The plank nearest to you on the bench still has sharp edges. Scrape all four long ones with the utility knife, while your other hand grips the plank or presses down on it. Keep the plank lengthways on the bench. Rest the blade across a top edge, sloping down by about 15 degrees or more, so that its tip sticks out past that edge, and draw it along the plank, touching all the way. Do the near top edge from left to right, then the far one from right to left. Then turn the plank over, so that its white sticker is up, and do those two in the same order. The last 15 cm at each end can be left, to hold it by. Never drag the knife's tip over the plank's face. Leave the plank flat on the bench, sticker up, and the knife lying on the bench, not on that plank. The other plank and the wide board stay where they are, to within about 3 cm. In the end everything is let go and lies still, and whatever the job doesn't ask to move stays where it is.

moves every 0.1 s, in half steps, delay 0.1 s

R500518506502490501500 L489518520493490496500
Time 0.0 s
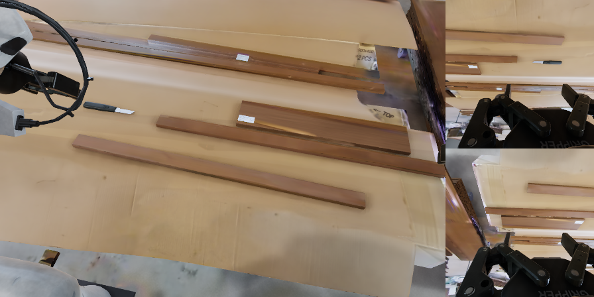C554 R602605317509589545402500519088e559560173 L415601359510587549402500521088e396559209

R501534511505480504500 L476536541486482491500
R501550517507470504500 L465554560481474487500
R499558523510466508500 L458560575477468486500
R498560527510464508500 L455560584475466485500
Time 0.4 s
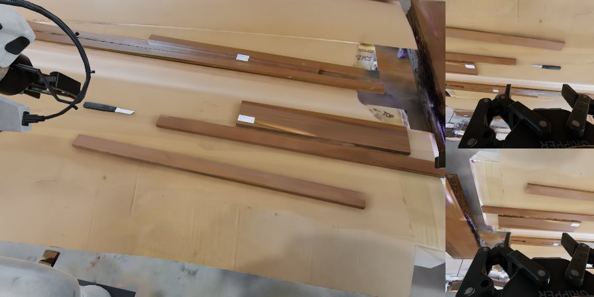C554 R602609317505588547401499511088e561560173 L412606362511589545401505513088e397555213

R498560527510464508500 L456556587475466487500
R498560527509464505500 L458554589475466485500
R499558527509464505500 L458552589475466485500
R499558527509464505500 L456552587475466485500
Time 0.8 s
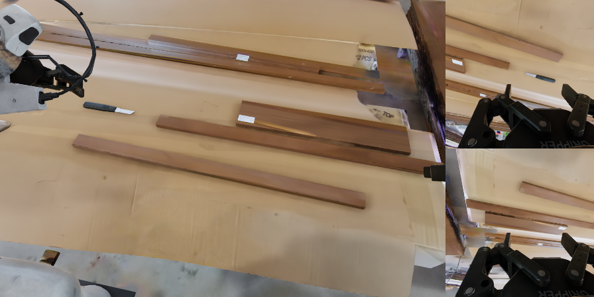C554 R602618320492586551400495493088e570559173 L406616372510593536401512496088e399543229

R501558528509464505500 L456552587475464485500
R501558528509464505500 L456554587477464486500
R501560528509464503500 L456554587477466486500
R501560528508466503500 L456556587477466486500
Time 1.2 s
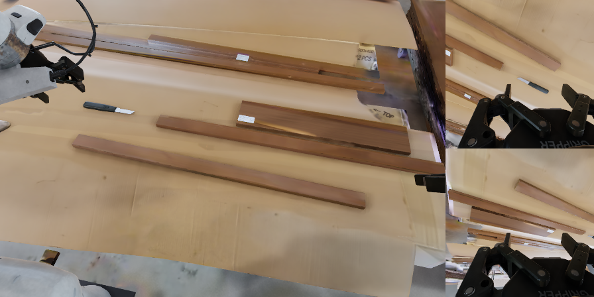C554 R602627323480583553403493475088e580556176 L401625382512596526404518478088e402535248

R502560526508466503500 L456556587477466486500
R504560527508466503500 L458556587475466485500
R506558527508466503500 L461556586475466485500
R510554528509466505500 L462554584473466485500
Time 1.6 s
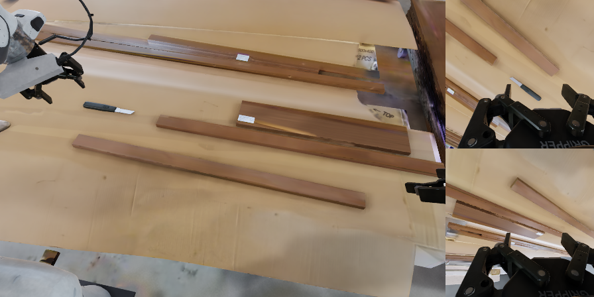C554 R601636325469580552409492459088e591554181 L394634392515597518411522461088e403533268

R509554530509466505500 L462554584473468485500
R511554531509466505500 L462554584473468485500
R509554530508466503500 L462556584475468485500
R509554530508466503500 L460556584475466485500
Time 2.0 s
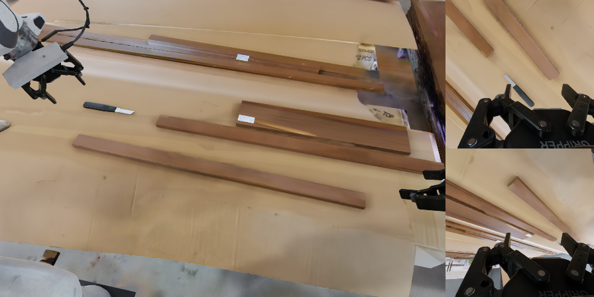C554 R601645327458576549418491443088e604554188 L389643402520597509420522444088e405535288

R509554530508466503500 L460556584475466485500
R509556530508466503500 L460556584475468485500
R508556528507466504500 L459556585476468484500
R506554525507464504500 L459556585476468484500
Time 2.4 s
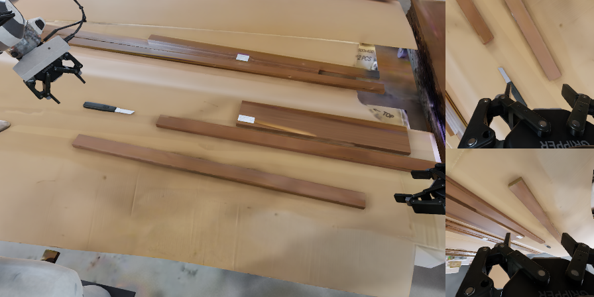C554 R602653331449573545429493430088e616555197 L384652412526597502432520430088e406543306

R505554523506464506500 L459558585476468484500
R505552523507464504500 L461558586476468484500
R505552523509464505500 L463558587476468484500
R503550522509462505500 L464558589476468484500
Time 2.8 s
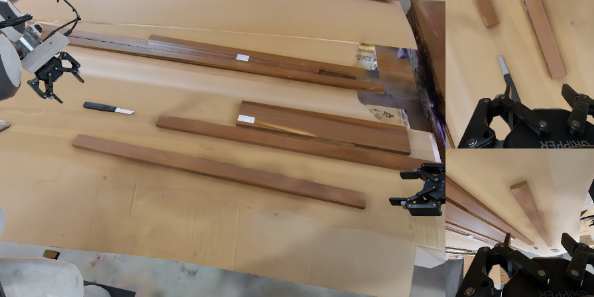C554 R603663334440571538442494419088e626559207 L377661421533594496446515417088e403555323

R501550522508462507500 L464556589476468484500
R499544521510464508500 L465554585478470484500
R497538522511468510500 L468548578480474485500
R495530522511472512500 L473540569484478486500
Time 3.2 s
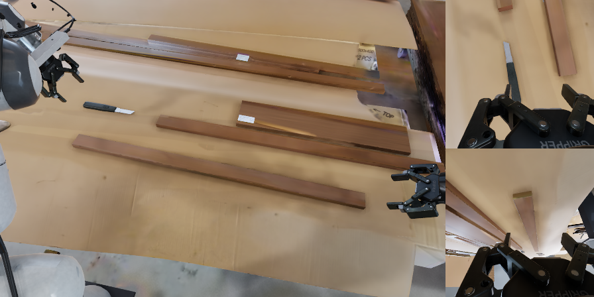C554 R604672335435570528456496410088e633562217 L372670431540591490461508408088e396571335

R492516516509480511500 L483522551490486491500
R492512516509484511500 L487516544492488491500
R493508515510486509500 L494508538494490492500
R494510513508486509500 L494504536494490492500
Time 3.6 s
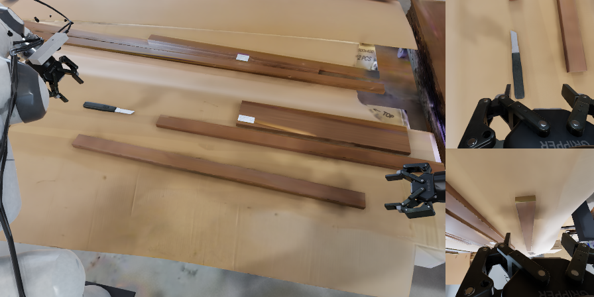C554 R604676337431568524465497406088e638567222 L369676437545589488468503405088e389586341

R494510513508486507500 L494504532494490492500
R494508513508488507500 L492506529496490492500
R494508513508488507500 L493508527496492492500
R494508511506488508500 L494508525496492492500
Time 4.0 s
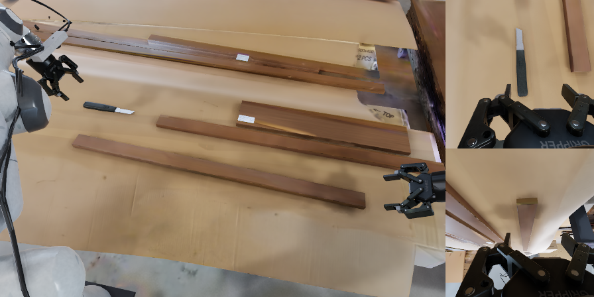C554 R604678338429567522469498405088e640570224 L368677440547587487472501404088e385595343

R494508511506488508500 L496506526496492492500
R494506511506490508500 L497506522500494494500
R494502511506492506500 L497502516501496496500
R493500508504494506500 L501498511
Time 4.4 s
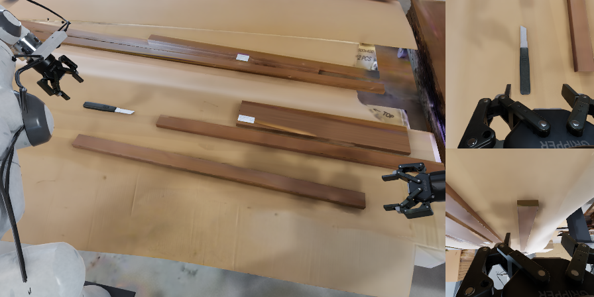C554 R604679338428567520472498404088e641571225 L367679443549586487476500403088e380607343

R494498506504496506500 L502492507
R494498506504496506500 L503488503
R494498506504496506500 L502488501
R494498506504496506500 L498492499
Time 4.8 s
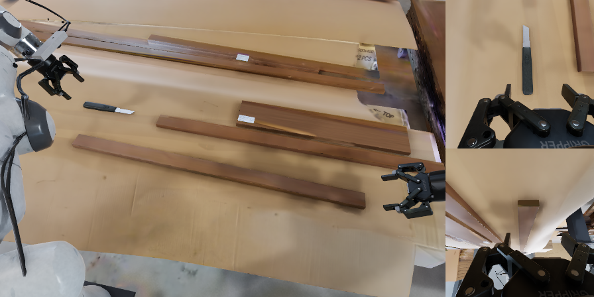C554 R604679338428566519473499404088e642572225 L367679444550586488476501403088e379612343

R496498507504498506500 L496498499
R496498505 L496502499
L498504499
hold
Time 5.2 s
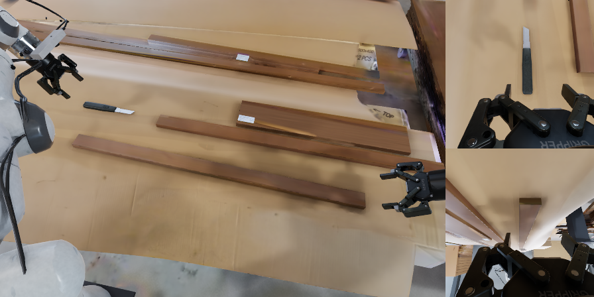C554 R603679339426564520474500403088e643576224 L367678444550586489477501403088e378613343

hold
R503500497
R503500497
R503500497
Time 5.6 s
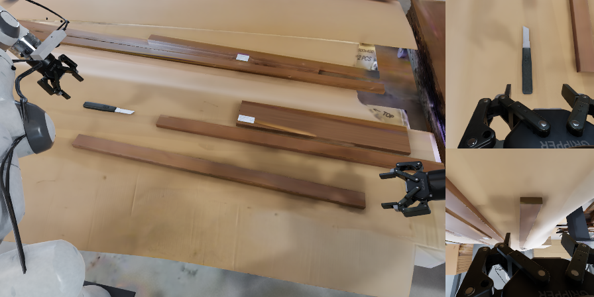C554 R603679340425563520474500403088e644577224 L367679444550586488477500403088e378614343

R501500496
R501500496
R501500496
R493524502 L505526504503500509470
R485548506 L507542511501500515470
R485546508 L506552506504500518472e561390512
R487536513 L505534497504500514489
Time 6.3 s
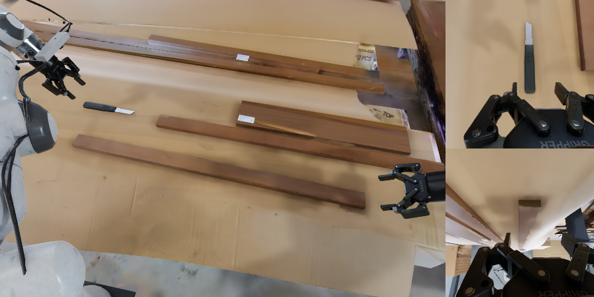C554 R602682339426564519475499403088e644577225 L367683446547588490477501403064e380613343

R488538517 L501530485502502513500
R491544520 L494526479501502511500
R491548520 L490530480503502511500
R491548522 L489536482503502509500
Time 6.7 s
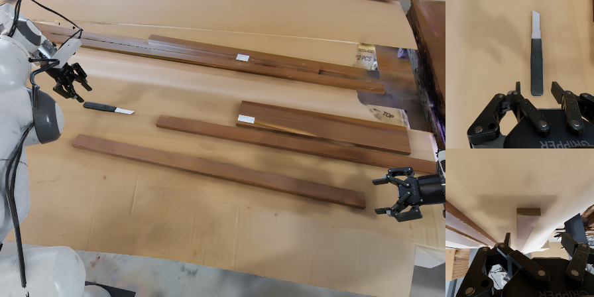C554 R601687338426566517476498403088e645578229 L369689447540591491478500402058e386605345

R491542522505504504500 L489532484502502507500
R492536523505504504500 L489526484
R495526522505504504500 L488514485
R495522522505504504500 L485512489
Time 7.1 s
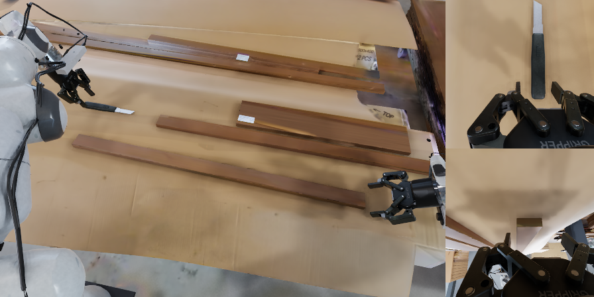C554 R600693339426566516477498403088e646581231 L370695447538592491478499402058e388604346

R496522520505504504500 L486514491503502503500
R496524520505504504500 L486518491503504503500
R496524520506506502500 L488520492503504503500
R496524520506506502500 L487522494503504503500
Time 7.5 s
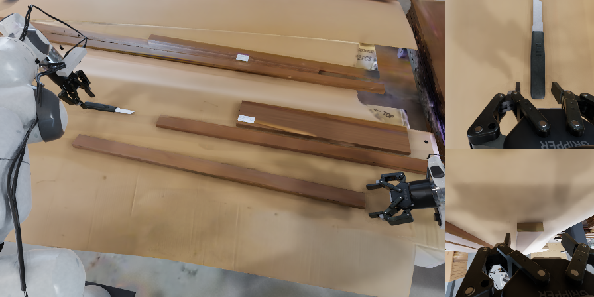C554 R600695339426565516477498403088e647583232 L370696446538592491478499402058e388604346

R496518520504506501500 L487518494503502503500
R494514517503504503500 L487514496503502503500
R496510518503504503500 L487512496503502503500
R496508518503504503500 L487510496503504503500
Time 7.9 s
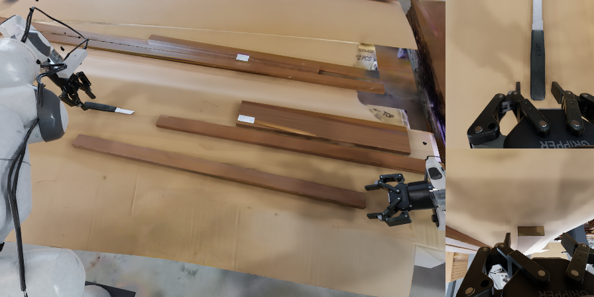C554 R600697339426565516477498403088e648584233 L370698446538592491478499402058e389604346

R496508518503504503500 L487508496503504503500
R497508516503504503500 L487508496503504503500
R495508515503504503500 L489508496
R496506511 L493504496
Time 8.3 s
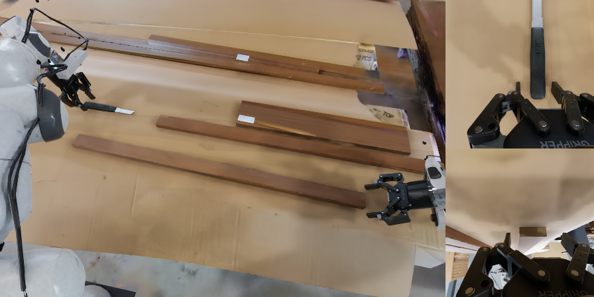C554 R600697340426565517476499403088e648585233 L369699446537593491477500403058e389604346

R497502508
L501496498
L503492499
R503498497 L504492499
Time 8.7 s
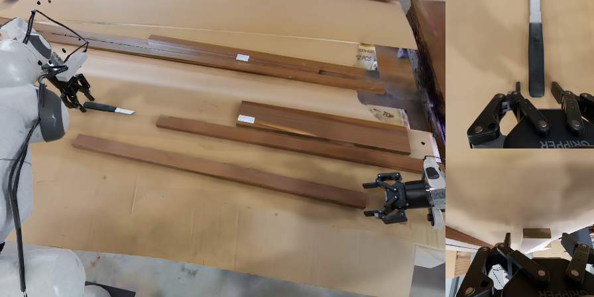C554 R599698342425564519475500403088e649587233 L368700445535593491476500403058e389604346

R503498497 L504492499
R501498496 L504492499
R501498496 L502494501
R501498496
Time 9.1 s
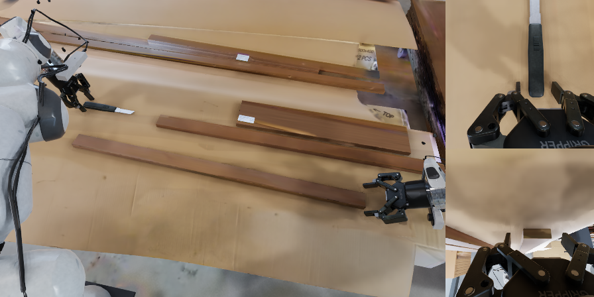C554 R599698342425564519475500403088e649587233 L368699445535593491476500403058e389603346

R501498496
R501498496
R501498496
R501498496
R501498496
R501498496
R501498496
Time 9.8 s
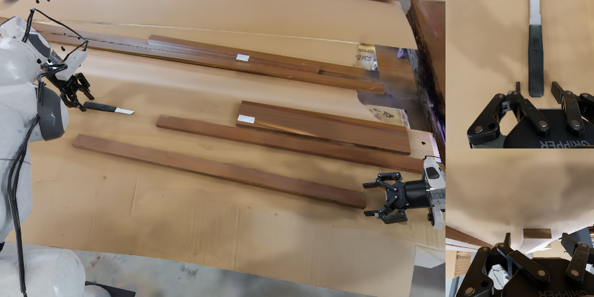C554 R599698342425564519475500403088e649587233 L368699445536593491477500403058e389603346

R501498496
R501502496
R499508496
R497508497500500500460 L500502500500500500460
R497508497500500500460 L500502500500500500460
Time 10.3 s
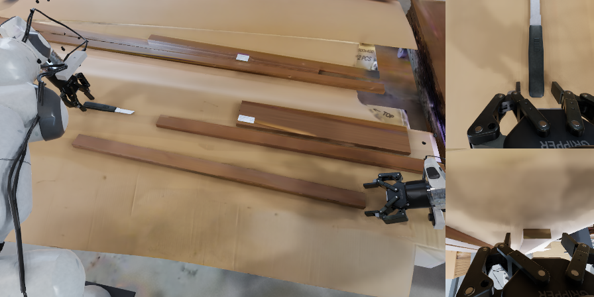C554 R600698342426564519475500403088e649587233 L368699445536593491477500403057e389603346

R497508497500500500460 L500502500500500500460
R497508497500502500460 L500502500500500500461
R497506497500502500460 L500502500500500500472
R496506499500502500460 L500502500500498500472
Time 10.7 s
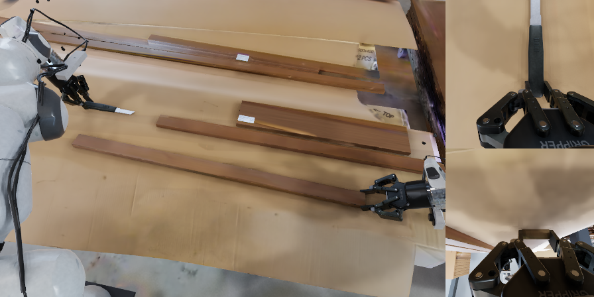C554 R600698342426564519475500403048e649587233 L368699445536593491477500403028e389603346

R496506499500502500460 L500502500500500500472
R496506499500502500460
R496506499
R496506499
R496506499
R496506499
R496506499 L503474499502502501490
R496506499 L503448497502506501490
R496506499 L509420490506522502490
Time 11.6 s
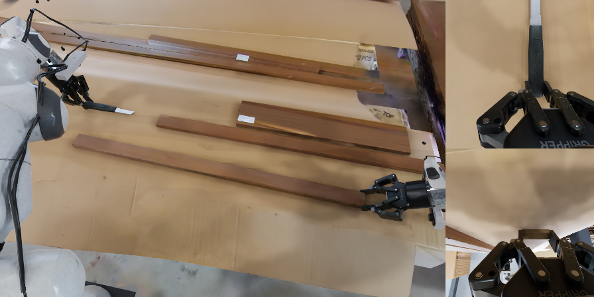C554 R600698342426564519475500403048e649587233 L368698446536593492476500403028e389602346

R496506499 L516398482507534504490
R496506499 L516414476504530506490
R496506499 L515424467504536508490
R496506499 L515434461505542510490
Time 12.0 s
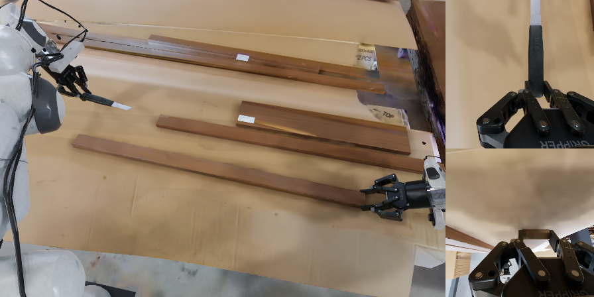C554 R600698342426564519475500403048e649587233 L370687447536593493464507407028e391595345

R496506499 L514444456507548511490
R496506499 L514446458506550513490
R496506499 L515448461508552513490
R496506499 L514452463510552514490
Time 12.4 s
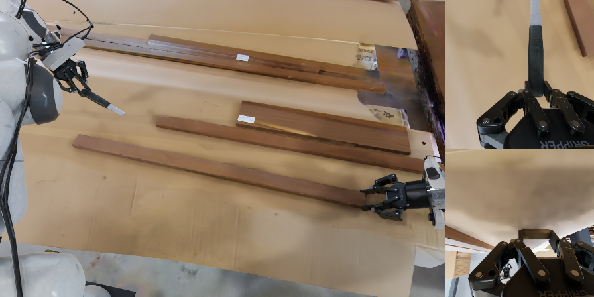C554 R600698342426564519475500403048e649587233 L373680443532594489443510418028e395586343

R496506499 L512456464512552515490
R496506499 L512458464512552515490
R496506499 L512460464512554515490
R496506499 L514460465513554513490
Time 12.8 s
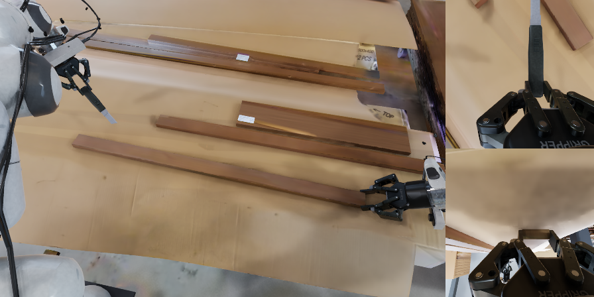C554 R600698342426564519475500403048e649587233 L376675440525596488424513437028e400577340

R496506499 L514462465513554513490
R496506499 L513464466513552513490
R496506499 L515464467513552513490
R496506499 L517464468513552513490
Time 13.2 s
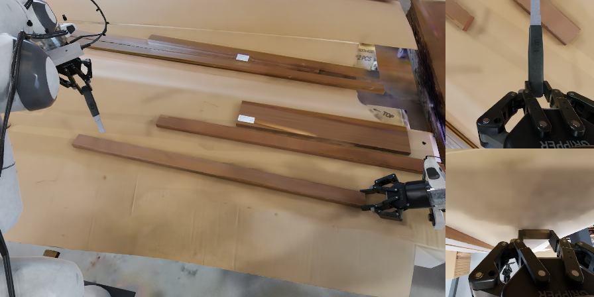C554 R600698342426564519475500403048e649587233 L379672436519598489409513460028e404569336

R496506499 L517466468515554511490
R496506499 L517466468515554511490
R496506499 L517466468515554511490
R496506499 L515466469515554511490
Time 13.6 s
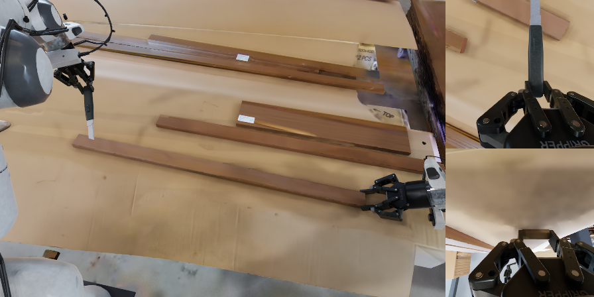C554 R600698342426564519475500403048e649587233 L382669433514599491402513486028e406562331

R496506499 L516464470515554513490
R496506499 L516466472515552513490
R496506499 L511470478511538510490
R496506499 L509472480511536510490
